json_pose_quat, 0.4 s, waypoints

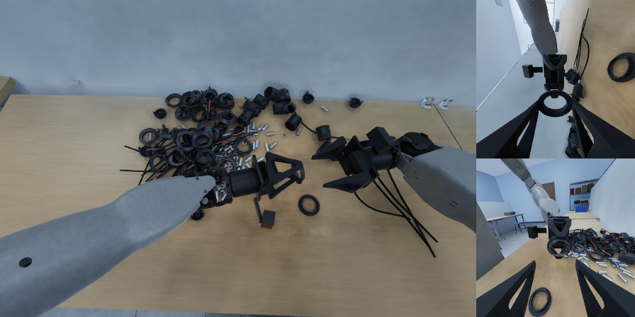R 439 -48 126, -29 96 -1, 95 29 -9, 66. L 430 14 125, 29 -96 -3, -10 0 -100, 55. Base. Head 0 62. Camera 247 121 573, 42 4 -91, 8 -100 -1
{"right": {"position": [0.439, -0.048, 0.126], "rotation": [0.583, -0.449, -0.552, -0.392], "gripper": 0.066}, "left": {"position": [0.430, 0.014, 0.125], "rotation": [0.069, -0.136, 0.703, -0.694], "gripper": 0.055}, "base": [0.000, 0.000, 0.000], "head": [0.000, 1.089]}

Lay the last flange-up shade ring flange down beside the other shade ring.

{"right": {"position": [0.433, -0.040, 0.122], "rotation": [0.588, -0.450, -0.548, -0.388], "gripper": 0.068}, "left": {"position": [0.429, 0.008, 0.126], "rotation": [0.065, -0.134, 0.696, -0.702], "gripper": 0.044}}
